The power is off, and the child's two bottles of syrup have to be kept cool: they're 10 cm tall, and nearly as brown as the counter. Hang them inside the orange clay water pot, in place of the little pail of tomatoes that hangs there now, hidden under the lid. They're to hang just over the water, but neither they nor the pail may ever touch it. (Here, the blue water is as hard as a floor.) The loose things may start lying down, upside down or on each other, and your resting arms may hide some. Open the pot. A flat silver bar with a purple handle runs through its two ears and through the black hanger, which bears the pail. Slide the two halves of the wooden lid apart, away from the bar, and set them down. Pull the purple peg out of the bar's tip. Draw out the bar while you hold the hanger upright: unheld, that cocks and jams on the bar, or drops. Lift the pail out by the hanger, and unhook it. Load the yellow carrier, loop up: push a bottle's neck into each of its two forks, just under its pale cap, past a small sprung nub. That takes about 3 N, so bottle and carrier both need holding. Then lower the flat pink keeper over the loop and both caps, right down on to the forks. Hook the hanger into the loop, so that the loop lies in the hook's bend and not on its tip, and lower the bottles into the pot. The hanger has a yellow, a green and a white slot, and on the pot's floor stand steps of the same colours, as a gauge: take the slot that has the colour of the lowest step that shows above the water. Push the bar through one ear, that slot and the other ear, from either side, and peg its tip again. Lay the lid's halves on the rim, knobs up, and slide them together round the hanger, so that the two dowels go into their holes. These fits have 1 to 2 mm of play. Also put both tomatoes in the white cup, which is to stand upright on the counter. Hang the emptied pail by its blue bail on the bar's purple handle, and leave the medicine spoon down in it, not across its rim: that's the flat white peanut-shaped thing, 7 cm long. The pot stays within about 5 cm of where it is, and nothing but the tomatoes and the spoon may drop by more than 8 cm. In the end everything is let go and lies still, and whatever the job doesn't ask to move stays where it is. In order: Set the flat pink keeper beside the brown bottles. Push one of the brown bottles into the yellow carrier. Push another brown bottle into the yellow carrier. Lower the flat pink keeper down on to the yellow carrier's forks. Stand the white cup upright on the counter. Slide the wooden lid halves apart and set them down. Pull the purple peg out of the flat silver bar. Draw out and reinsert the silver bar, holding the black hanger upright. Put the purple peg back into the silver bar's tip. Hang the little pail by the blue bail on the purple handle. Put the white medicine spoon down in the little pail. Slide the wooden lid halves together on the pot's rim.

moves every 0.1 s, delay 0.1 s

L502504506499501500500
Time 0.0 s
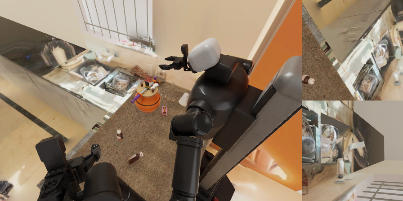C548 R515662497416527548550502587093e627688438 L435630317473557577594499533093e516639264

L505508512499502500500
L511518525497505500500
L516526535496506500500e508502498
L521532546494508499493e506502499
L522537548493509499493
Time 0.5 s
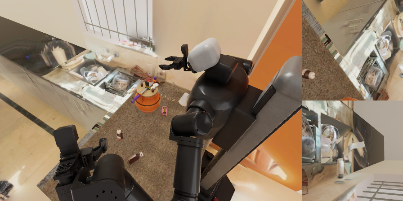C548 R515662497416527548550502587093e627688438 L439637329478561576596501527092e517641264

L524538553493510499491
L524537553493510499494
L525536553493510500494
L525537553494510500500
L525537553494511499494
